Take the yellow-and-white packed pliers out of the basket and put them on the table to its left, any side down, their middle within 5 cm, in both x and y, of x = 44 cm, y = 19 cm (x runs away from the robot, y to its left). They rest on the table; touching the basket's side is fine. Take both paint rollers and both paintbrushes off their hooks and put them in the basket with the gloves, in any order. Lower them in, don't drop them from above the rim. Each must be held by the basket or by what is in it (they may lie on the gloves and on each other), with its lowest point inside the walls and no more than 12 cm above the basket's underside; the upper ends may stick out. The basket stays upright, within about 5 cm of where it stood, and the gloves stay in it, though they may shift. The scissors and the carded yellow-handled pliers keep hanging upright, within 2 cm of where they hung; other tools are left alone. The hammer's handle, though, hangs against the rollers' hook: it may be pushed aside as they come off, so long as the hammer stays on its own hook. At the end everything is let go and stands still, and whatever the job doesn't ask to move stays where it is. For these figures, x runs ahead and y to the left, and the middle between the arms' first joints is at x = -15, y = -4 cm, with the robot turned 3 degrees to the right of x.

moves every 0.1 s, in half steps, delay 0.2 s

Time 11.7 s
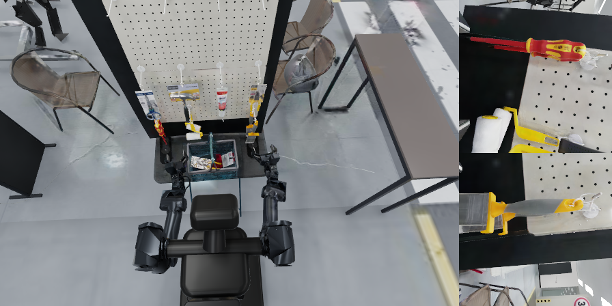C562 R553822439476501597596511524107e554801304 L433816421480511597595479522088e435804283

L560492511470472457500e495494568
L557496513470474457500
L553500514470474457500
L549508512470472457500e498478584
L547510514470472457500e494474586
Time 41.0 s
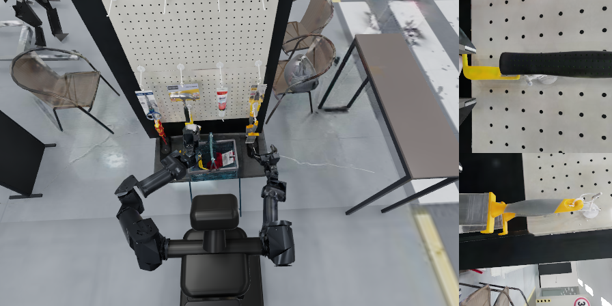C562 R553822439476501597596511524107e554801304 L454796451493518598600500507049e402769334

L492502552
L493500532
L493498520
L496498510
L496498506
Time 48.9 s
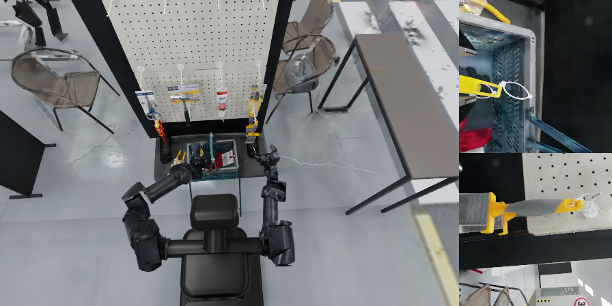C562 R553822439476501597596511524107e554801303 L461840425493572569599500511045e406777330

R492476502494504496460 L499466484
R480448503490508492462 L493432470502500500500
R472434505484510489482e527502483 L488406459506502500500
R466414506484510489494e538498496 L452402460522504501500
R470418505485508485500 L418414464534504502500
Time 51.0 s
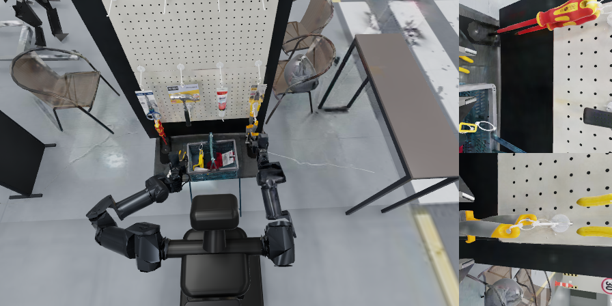C562 R544797442493525596600500507059e561798309 L439810411494547588600500507045e378767309

R491512560e525474555
R503506556
R502502542
R499502526
R497504516e521486517
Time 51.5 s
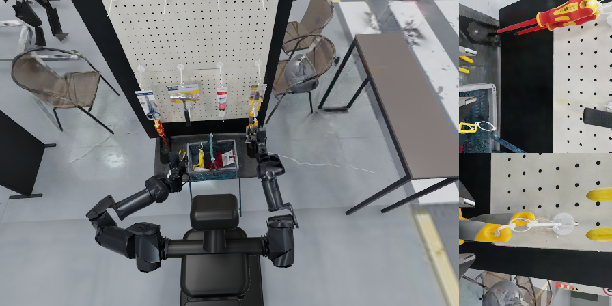C562 R543799452493526596600500508051e564794317 L439810411494547588600500507045e378767309

R496502508e524490511
R506500504
R504498502
hold
hold
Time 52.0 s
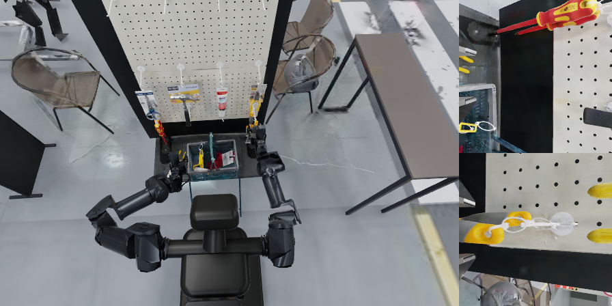C562 R543800455492526596600500508051e566792320 L439810411494547588600500507045e378767309

hold
R500502500500500500460
R500502502500500500460
R500502502500500500462
R500502502500500500478e518492505
R498500502500500500478e522492505
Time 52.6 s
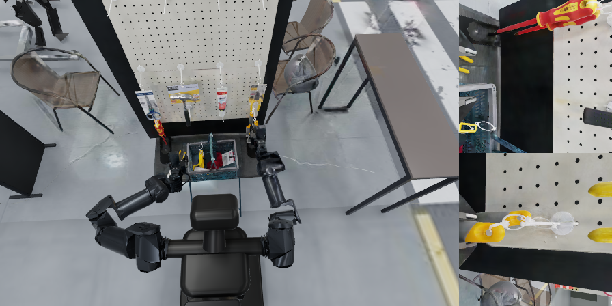C562 R543800456493526596600500508023e567792321 L439810411494547588600500507045e378767309

R502500502500500498478
R502494498
R504488496
R507482478
R510480462e533504474
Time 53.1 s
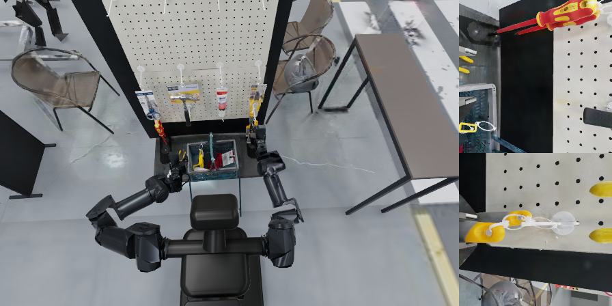C562 R543800456493527596600500508023e570791321 L439810411494547588600500507045e378767309

R510482454e538504466
R508482452
R506486462
R505490476
R505496488
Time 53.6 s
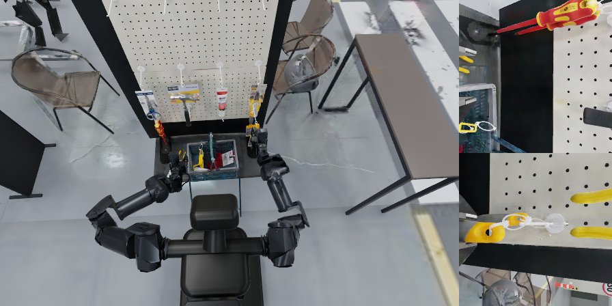C562 R544795446493526596600500508023e575792316 L439809411494547588600500507045e378767309

R502496496
hold
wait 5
R486490493490500500490
R470480489480498499490
R429454487470496499490
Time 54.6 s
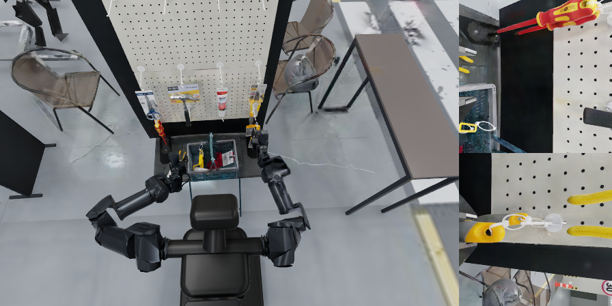C562 R544795444493529596600499507023e575792315 L439809411494547588600500507045e378767309

R399446481462496498490
R364446490474494503490
R354464499486496503490e401470564
R354506495482496503490e416472544
R368526498480496499490
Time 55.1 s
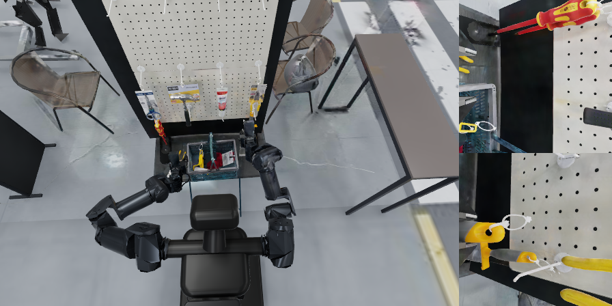C562 R525789439494554584600499508023e560788329 L439809411494547588600500507045e378767309

R410562508478496499490
R443590515478496499490
R481610519480500497490e509480522
R491612520480498497490e513476525
R507614520480500495490
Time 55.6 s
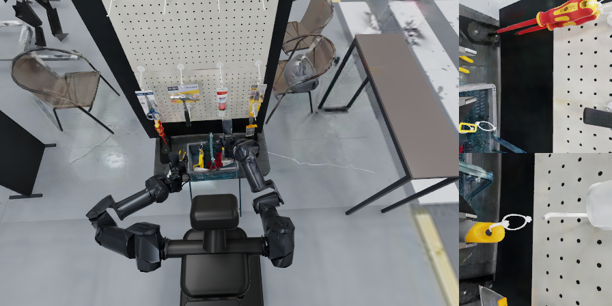C562 R501804440492568573599501510023e547781337 L439809411494547588600500507045e378767309

R509610522482502495490
R499590512488500497490
R496568504492500498490e497480516
R496548498e506488510
R510538500
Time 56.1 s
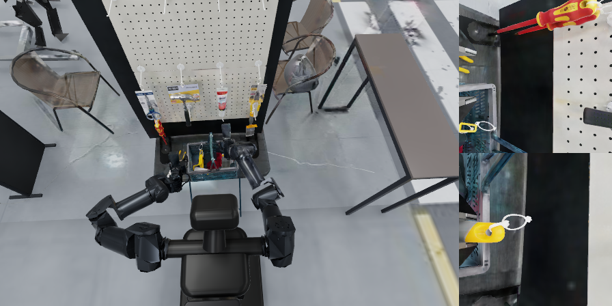C562 R501831444492578562599501510023e546776342 L439809411494547588600500507045e378767309

R508524500
R504518496
R502512498
R502510496e510496504
R502506496e510496504
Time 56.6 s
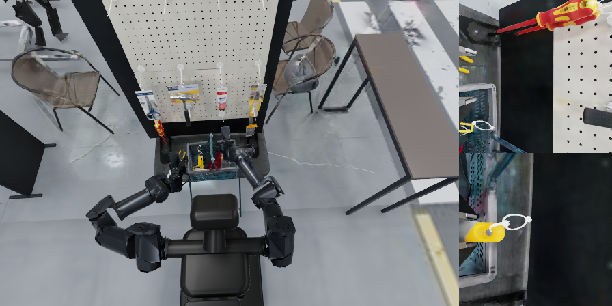C562 R501837444493579562599501510023e546775343 L439809411494547588600500507045e378767309

R508502502
R506500504
hold
hold
hold
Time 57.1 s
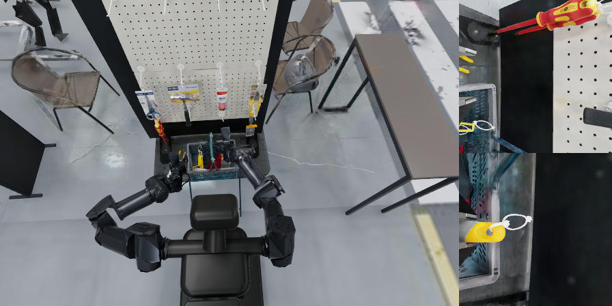C562 R501838444493579561599501510023e547775344 L439809411494547588600500507045e378767309

R502500500500498498528
R502500500500500498528
R502498500500500500523
R500500498500500500507
hold
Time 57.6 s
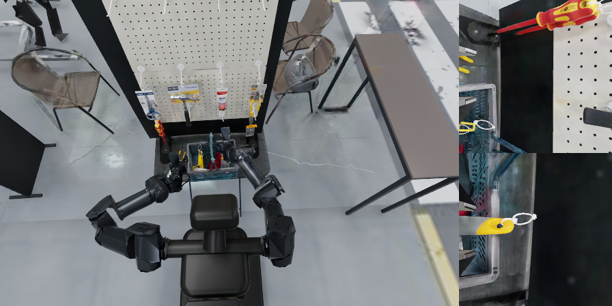C562 R501838444494579561599500511046e547775344 L439809411494547588600500507045e378767309

hold
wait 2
R500484492
R503466486
R511430478504500502500
R519406469508500502500
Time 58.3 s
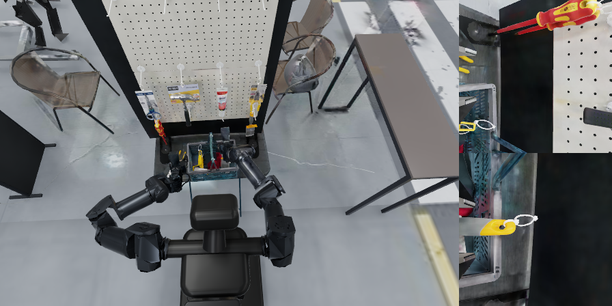C562 R501836442494579561599499511050e550776343 L439809411494547588600500507045e378767309

R557404481526502503500e596528462
R593414490540502504500e625530446
R627430492546504500500
R626434494548504502500
R616446513544504500500
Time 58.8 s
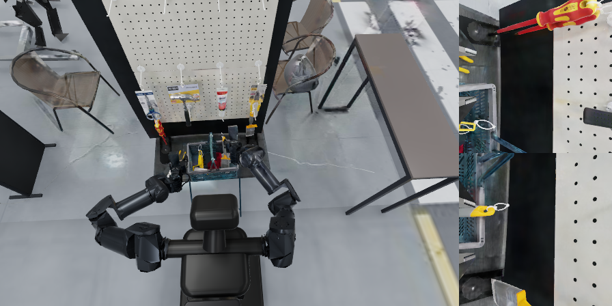C562 R512811439492563577600501510050e567781335 L439809411494547588600500507045e378767309

R607452535542504500500
R578466554532502501500
R555482565522502501500
R534490552512502501500
R517490533508500500500
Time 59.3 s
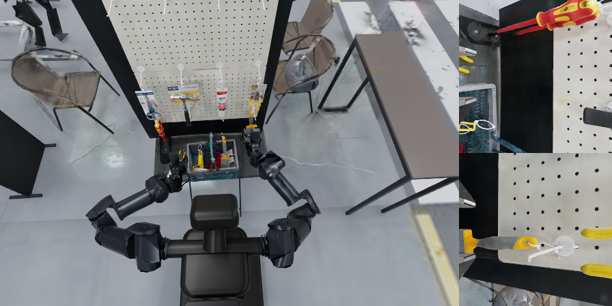C562 R536797447492531595600500508050e586782323 L439809411494547588600500507045e378767309

R503494516
R500500506
R496500502
hold
hold
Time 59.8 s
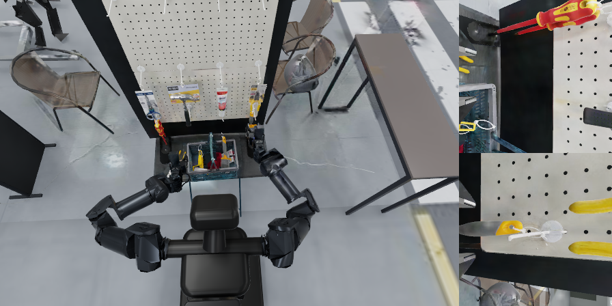C562 R540796453492525596600500508050e584781326 L439809411494547588600500507045e378767309

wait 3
R497504512
R497508526
R494512550
R493514568
R491510562
R492504548
R495500530
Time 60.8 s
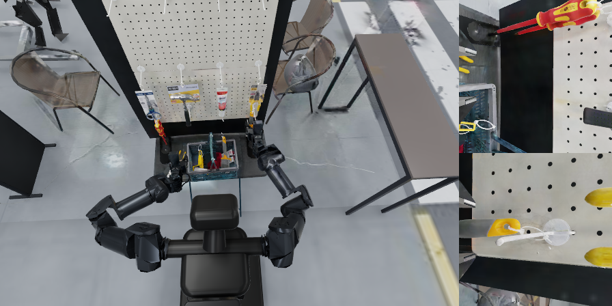C562 R539799464492526596600500508050e578779332 L439809411494547588600500507045e378767309

R497500518
R498500510
hold
hold
hold
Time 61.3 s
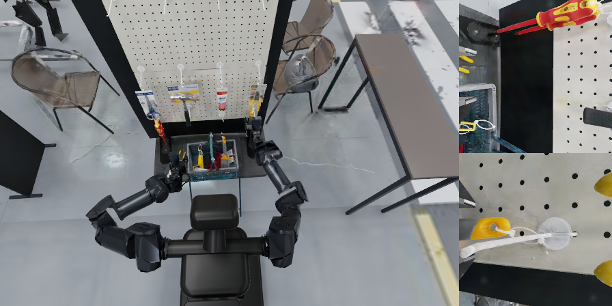C562 R538800470492525596600500508050e573777337 L439809411494547588600500507045e378767309

hold
R500500500500502500460
R500500500500502500460
R500500502500500500462
R502500502498500500479
R500500502500500500480
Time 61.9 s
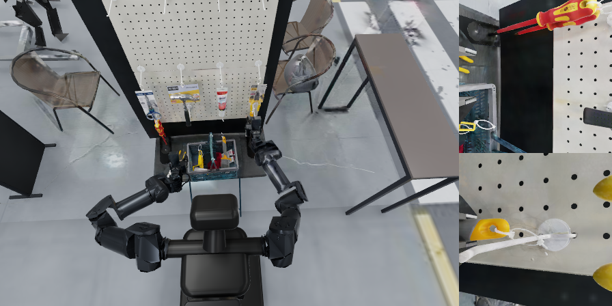C562 R538800470493525596600500507022e573777337 L439809411494547588600500507045e378767309

R500500502500500500480
R498494498
R496488494
R499492470
R506500448
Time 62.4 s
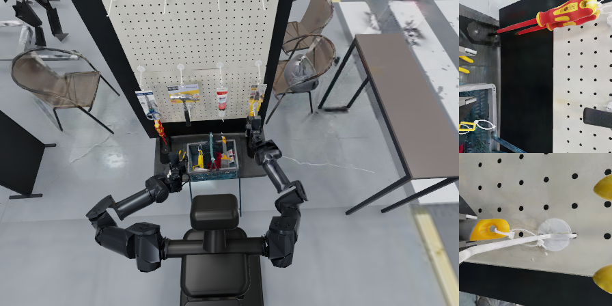C562 R538800470493526596600500507021e573777336 L439809411494547588600500507045e378767309

R511510434
R511514432
R513510437
R513504441
R513492445
